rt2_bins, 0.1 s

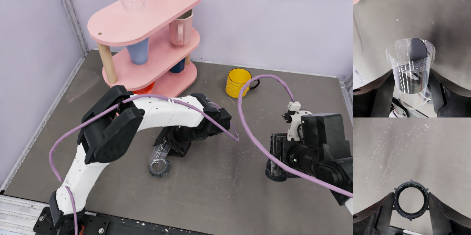R 218 -227 151, 59 19 -78, 23 -97 -7, 50. L 274 100 49, 29 52 -80, -16 -80 -57, 49. Camera -119 -18 749, 59 11 -80, 18 -98 -1

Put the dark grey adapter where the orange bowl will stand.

0 128 128 128 127 128 127 228 131 136 129 135 129 125 234
